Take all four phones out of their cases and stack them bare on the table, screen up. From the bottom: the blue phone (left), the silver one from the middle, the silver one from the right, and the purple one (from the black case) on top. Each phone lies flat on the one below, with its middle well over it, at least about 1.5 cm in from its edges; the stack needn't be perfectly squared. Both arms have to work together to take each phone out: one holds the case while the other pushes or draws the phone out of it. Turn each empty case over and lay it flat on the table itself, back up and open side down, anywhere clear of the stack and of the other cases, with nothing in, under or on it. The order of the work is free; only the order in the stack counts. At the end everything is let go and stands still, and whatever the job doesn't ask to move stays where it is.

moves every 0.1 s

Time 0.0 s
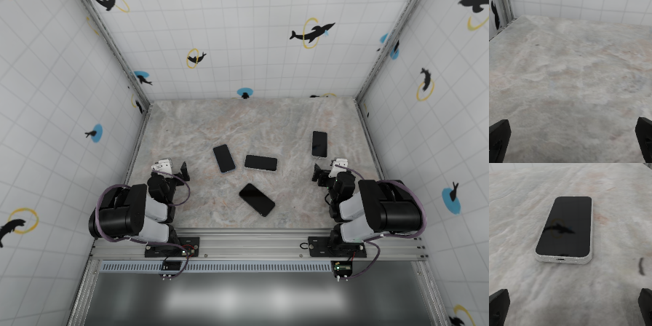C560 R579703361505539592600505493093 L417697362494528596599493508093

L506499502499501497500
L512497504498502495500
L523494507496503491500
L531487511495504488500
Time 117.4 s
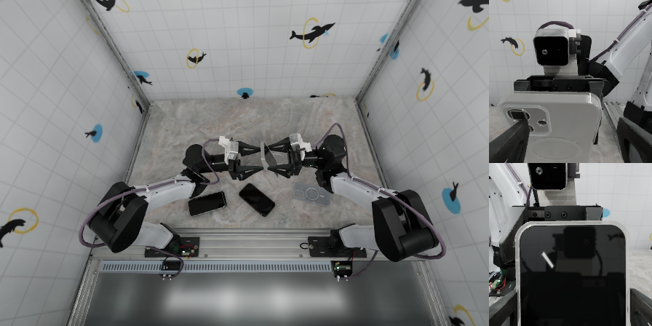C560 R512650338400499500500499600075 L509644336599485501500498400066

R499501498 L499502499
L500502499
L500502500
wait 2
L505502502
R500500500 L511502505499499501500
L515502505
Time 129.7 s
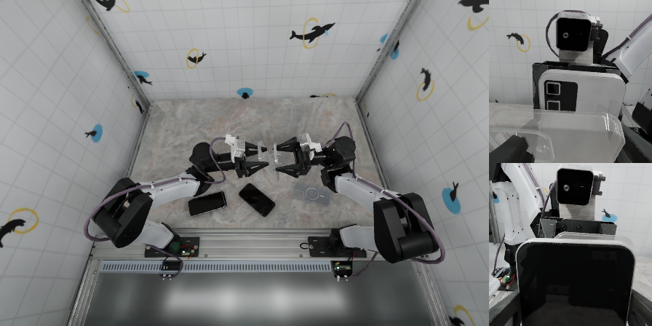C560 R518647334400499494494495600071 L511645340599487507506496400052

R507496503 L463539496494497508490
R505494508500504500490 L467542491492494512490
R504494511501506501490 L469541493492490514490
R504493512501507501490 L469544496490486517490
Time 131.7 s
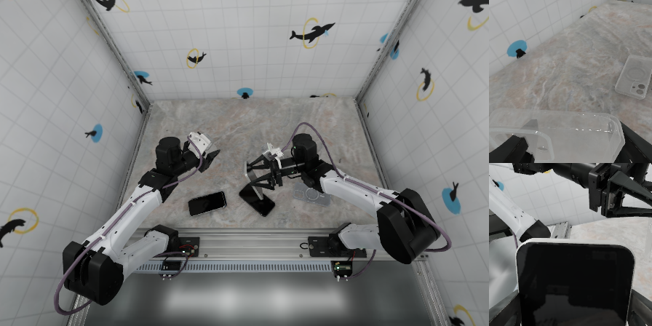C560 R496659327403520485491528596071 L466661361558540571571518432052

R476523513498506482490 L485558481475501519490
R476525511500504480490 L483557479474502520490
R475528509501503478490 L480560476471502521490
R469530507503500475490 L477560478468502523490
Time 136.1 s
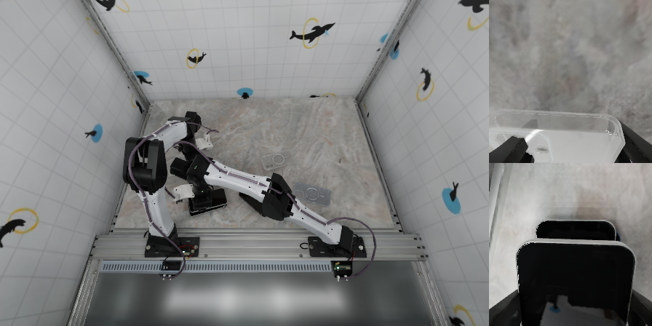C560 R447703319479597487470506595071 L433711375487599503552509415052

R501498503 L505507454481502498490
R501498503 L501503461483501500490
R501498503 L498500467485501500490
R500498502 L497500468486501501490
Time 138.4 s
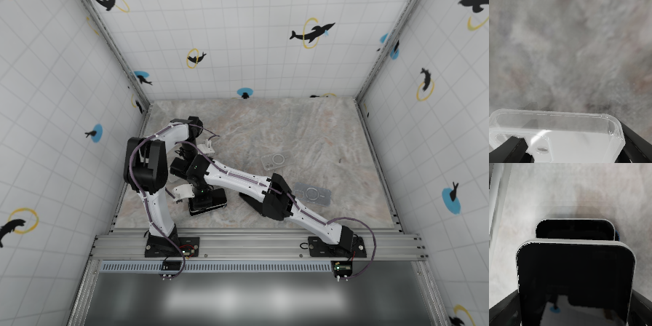C560 R448703319479597487470506595071 L434712367489599492551499414052

L498499487494500501490
L499500490496500500490
L499500492497500500490
L499500493
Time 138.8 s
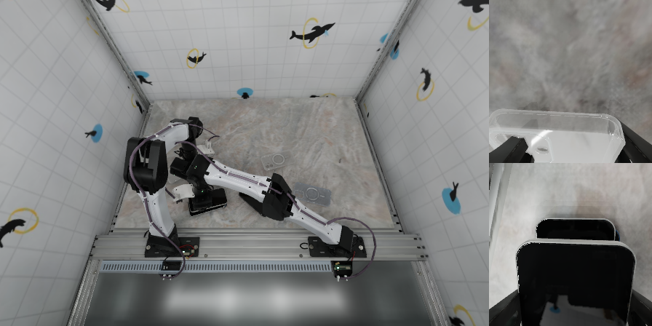C560 R448703319479597487470506595071 L434712366489599490551497414052

L499500493
L499500493
L498500493
L499499494
L499498496
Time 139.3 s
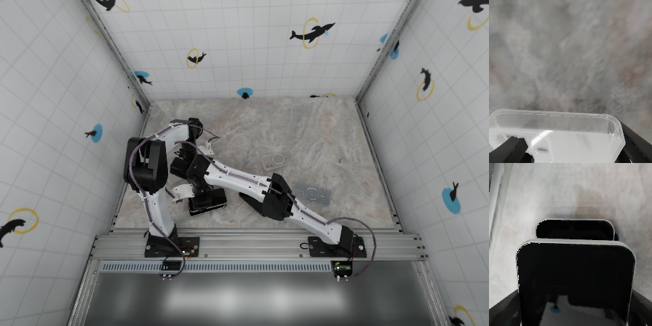C560 R447703319479597487470506595071 L434712365488599489551496414052

L499498498
L499498498
R497501502500501502490 L499498498
R494501504500502503490 L499498498
R494510504499502502490 L499498498
R495517503 L499498498
R495519503498502500490 L499498498
R495521503 L499498498
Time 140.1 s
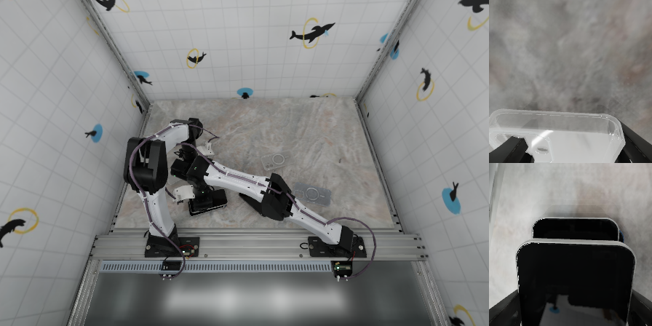C560 R448705319480597487470507595071 L434712365488599488551496414052

R494517503 L499498499
R494512503
R494511503
R496511502499502501490
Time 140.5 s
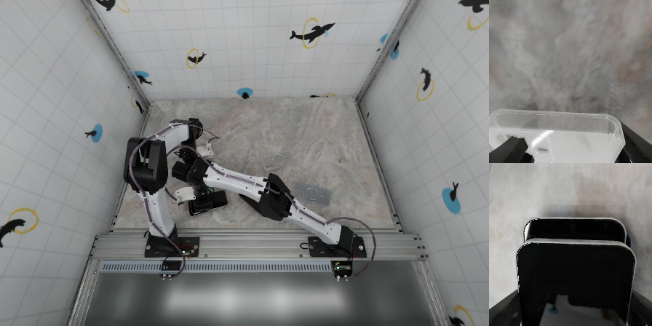C560 R448709319482597486470508595071 L434712364488599488551495414052

R496507502
R496506502
R497502501499501501490
R497498500500500501490
R497498500
hold
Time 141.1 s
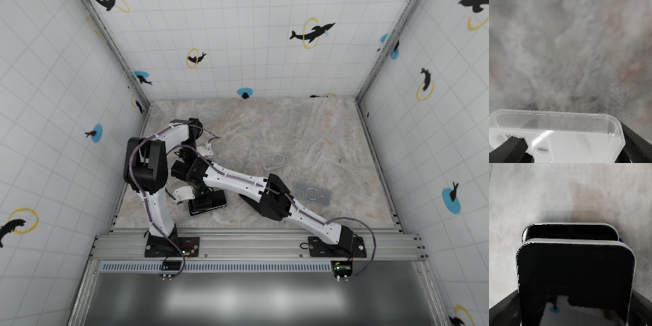C560 R447708319480597487470507595071 L434712364488599488551495414052

R501502499
R501503499
R501503499
R501503499
R501503499
R501503499
R501503499
R501503499
R501503499
R501503499
R501503499
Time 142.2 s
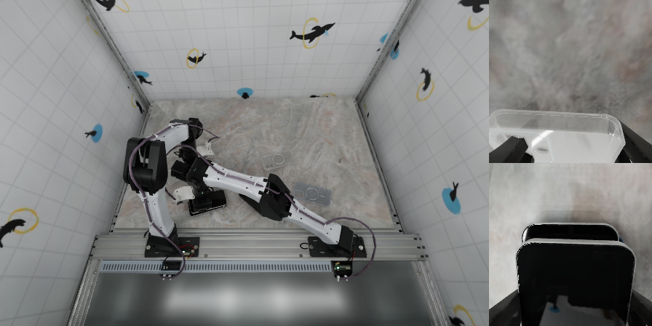C560 R447708319480597487470507595071 L434712364488599488551496414052

R502505500499501499522 L500500500500500500540
R503506501498502498522 L499501499500500500540
R503505501498502498517 L499501499502500497534
R503504501498502498500 L500501500504500495500
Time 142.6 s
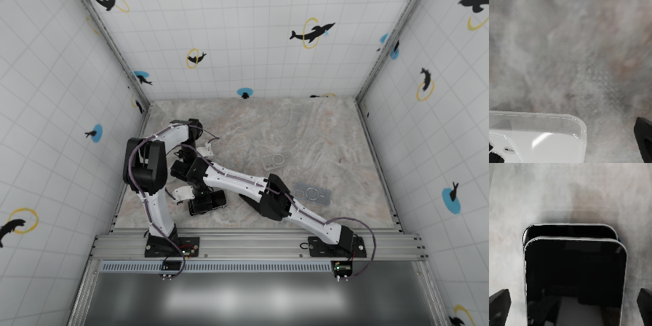C560 R446708319480597487470506595092 L434712363488598487551495414091

R505494500498502499500 L500500503507500492500
R508485499498502499500 L500500510511499490500
R517475502498503499500 L501501513513499489500
R524463505498504500500 L503502515513500488500
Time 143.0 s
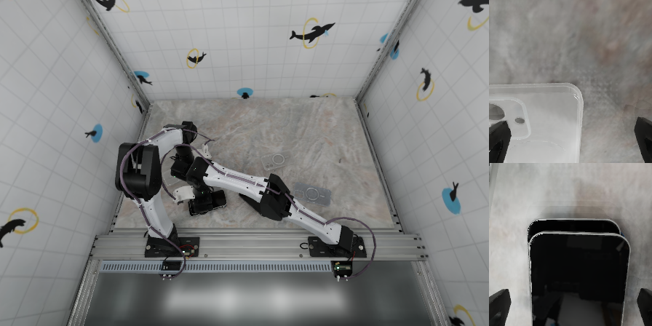C560 R448707319482597486470508595092 L433712360497600491551494414092

R522463506499504501500 L504502517511500491500
R529463506498505500500 L504500517509500493500
R537471504497505497500 L504499517508500495500
R543480501495505493500 L502498514508500495500
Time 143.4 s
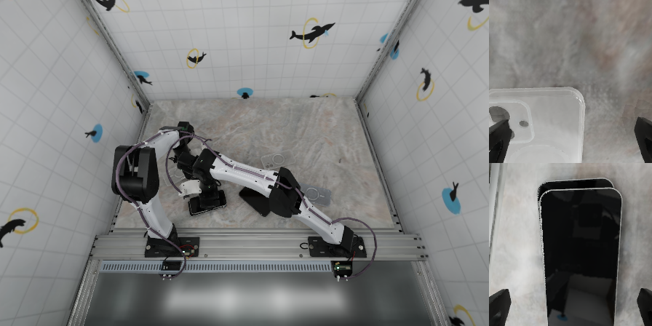C560 R457699321484598486474510596092 L434711361503600495550494414092

R546483503495506493500 L501491513507500496500
R548484502495507493500 L501485513506499497500
R553484501495507493500 L501480514505499498500
R537483500496505496500 L501483513504499499500
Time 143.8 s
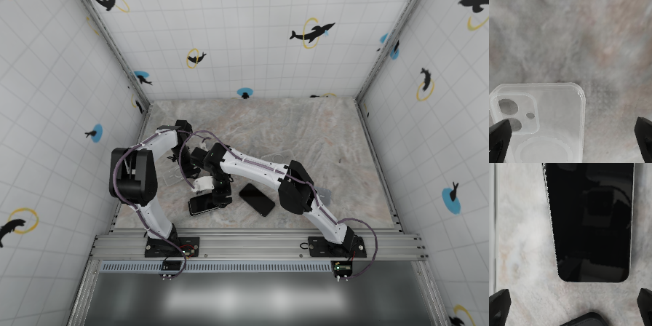C560 R470698323492598482482516597092 L434708362504600498550496413092

R536484500496506497500 L501480511504499499500
R539486500496506496500 L500478508503499499500
R549488499495507494500 L500475508
R550485502495509495500 L500479509503499499500
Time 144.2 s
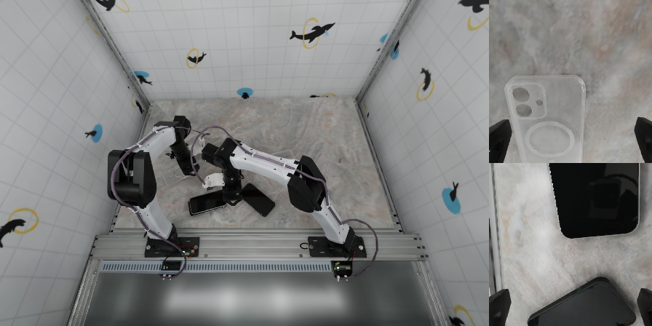C560 R480697324496598480487519597092 L434703362505600499550497413092

R552484501495509495500 L500485508
R552485500495509495500 L500491506
R553487499495510496500 L500493507
R553488499495511496500 L500494509503499499500
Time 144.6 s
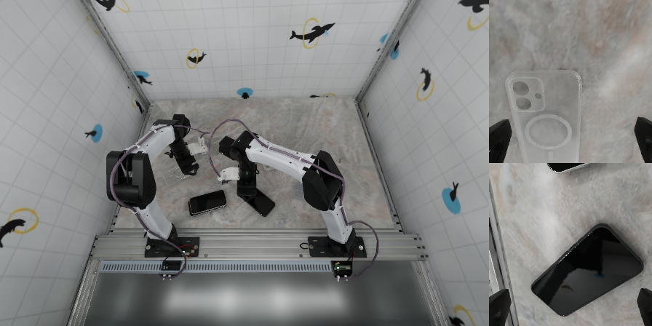C560 R496694327499597477500523597092 L434701361504600498550496413092

R552489500495511496500 L501494511503499499500
R549489502496512497500 L501494511504499499500
R550490502496513497500 L501494511504499499500
R549490500496513498500 L501495511504499499500
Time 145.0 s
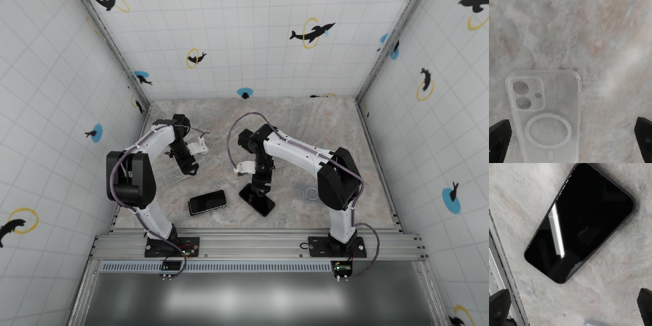C560 R508693330498597475512525596092 L434701361504600498550496413092

R548490503496514498500 L503494510504500498500
R548491505496515499500 L505494509504502498500
R544493504496514499500 L507493508505502498500
R543494506496515499500 L514492504506506497500
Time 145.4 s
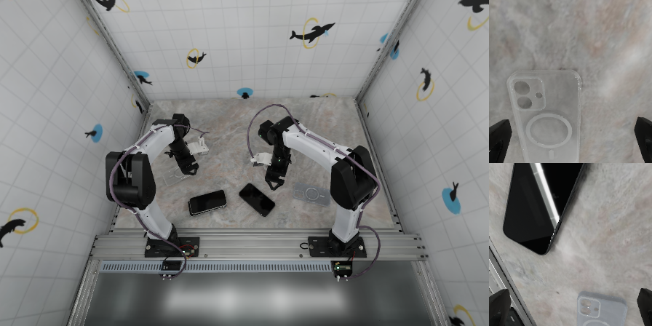C560 R521691336495597475528526592092 L434700362505600498549496413092

R540494509497515499500 L521490499507510496500
R536494508497514500500 L525492496507512496500
R533496513497514500500 L527494496507513496500
R530497517498513500500 L528495498508514495500
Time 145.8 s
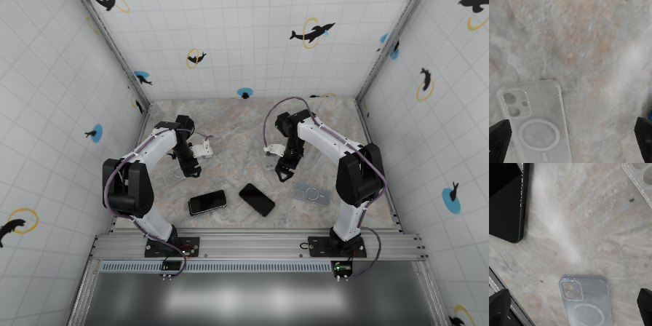C560 R533691345490597476545526586092 L441697357507600501538499408092

R528498523498514500500 L529496498508514495500
R518498516498509500500 L522497504508510495500
R517502516497508500500 L527495503509513494500
R518504515497508500500 L533495501511516493500
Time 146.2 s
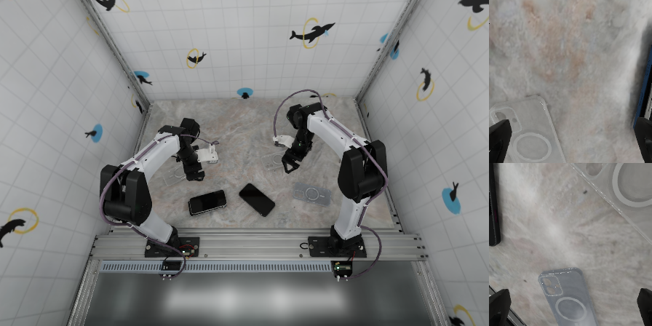C560 R539690353487597480553524581092 L446695354510599503528500404092

R514503510497507500500 L541494496512520492500
R511502503497505500500 L545492495512522491500
R504501496496502500500 L545493497512522491500
R501501495496501500500 L545495497511522491500
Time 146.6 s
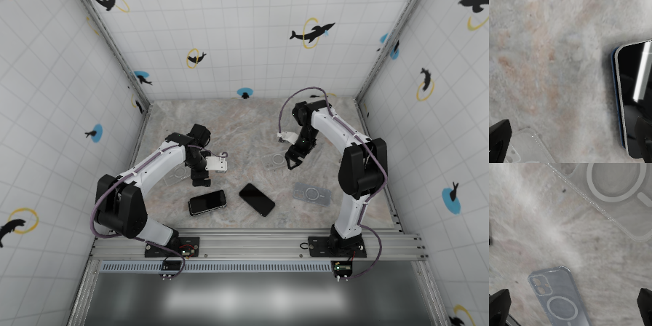C560 R542690357485597481557524578092 L459693346517598506503506400092

R497499497499499500500 L545498496510523491500
R494498498501497501500 L546498495509523491500
R495499498 L547499494509523490500
R496499498 L549499493508523490500
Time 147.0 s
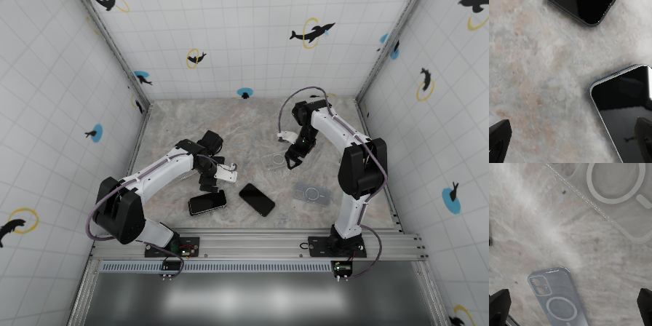C560 R542690357485597481557524579092 L470694340523597505479510403092

R496499499 L549501492507523490500
R497499499 L550501492507523490500
R497499499 L551504491506524490500
R497499499 L550507491505523491500
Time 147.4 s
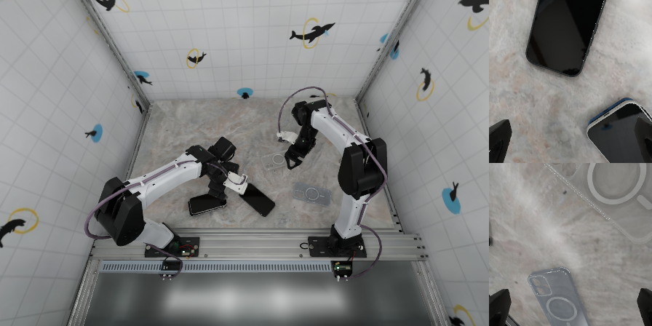C560 R542690357485597481556524579092 L483693333530595502457516411092

R497499499 L540509497503517493500
R497499499 L537511498502514494500
R497499499 L536509500502513494500
R498499499 L537507500503513493500
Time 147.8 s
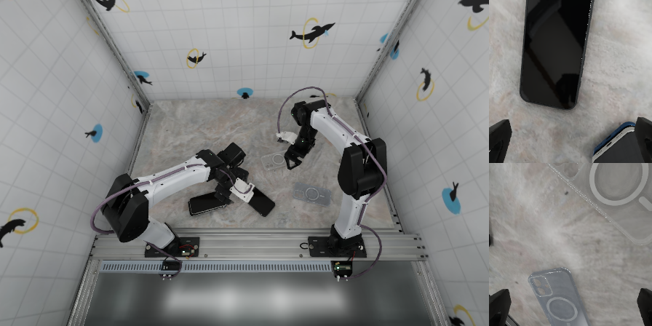C560 R542690357486597481556524579092 L489696328531595497444516419092

R498499500 L536505501503511493500
R499499500 L534503504503509492500
L532502506503508493500
L530502507502507493500
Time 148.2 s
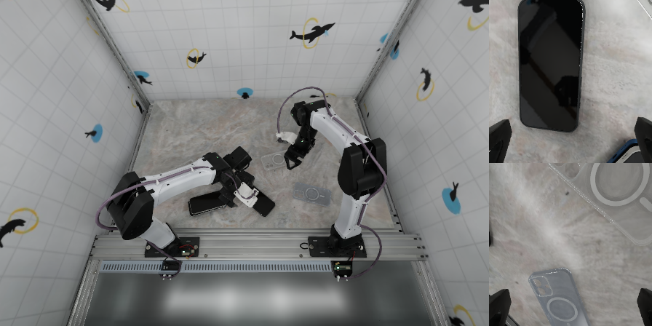C560 R541690357486597481556524580092 L494697325532594494437517424092

L529502507502506493500
L528502506502505493500
L527502507502505494500
L523502508503503495500
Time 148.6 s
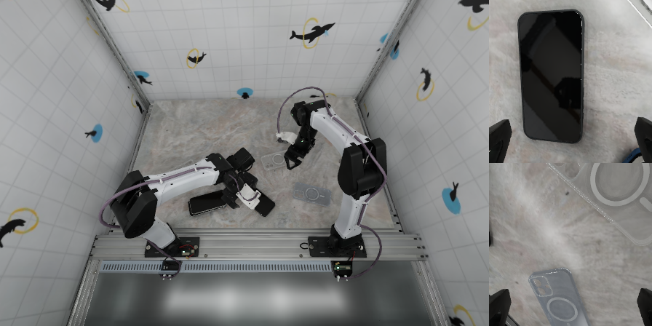C560 R541690357486597481556524580092 L496698324533594492434517427092

L519502510503502496500
L517502510503501496500
L517502511502501496500
L517502511502501496500
L517502511502501496500
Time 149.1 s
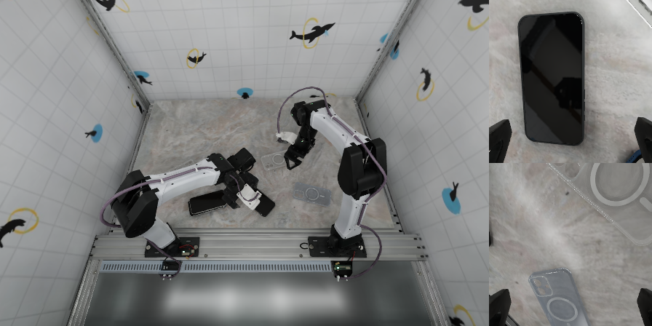C560 R541690357486597481556524580092 L497698324533594492433518428092

L517502511502500496500
L517502511502500496500
L517502511502500496500
L517502511502500496500
L517502511502500496500
L517502510502500496500
L515501509502500496500
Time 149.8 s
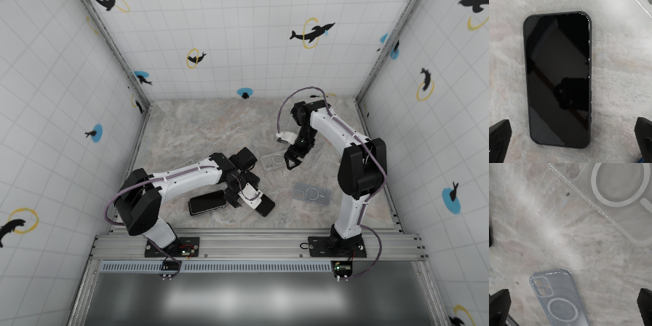C560 R541690357485597481556524580092 L498699326534594493433518428092

L511499506502500496500
L509498504501500497500
L509499504501500497500
L508499503
L508499503
L508499503
L507499503
L507499503
L507499503
L507499503
L508499503
